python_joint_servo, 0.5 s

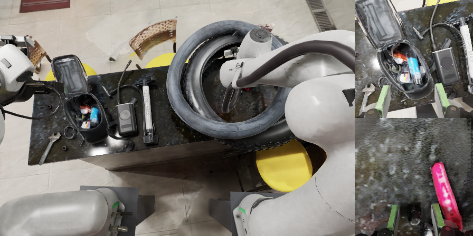R joints 5 24 2 -128 -2 152 -9, 543 -243 21, 0 0 -100, 34 -94 0, 44. L joints 7 -61 8 -162 2 125 12, 336 380 358, 41 -1 -91, 2 -100 2, 59. Camera 67 -5 907, 33 3 -94, 4 -100 -1
right.servo_j([0.079, 0.423, 0.036, -2.231, -0.041, 2.660, -0.160])
right.gripper.move(0.044)
left.servo_j([0.117, -1.068, 0.143, -2.827, 0.041, 2.180, 0.212])
left.gripper.move(0.059)

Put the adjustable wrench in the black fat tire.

right.servo_j([0.015, 0.018, 0.017, -2.418, 0.000, 2.474, -0.197])
left.servo_j([0.232, -0.779, 0.375, -2.859, 0.241, 2.210, 0.481])
left.gripper.move(0.041)
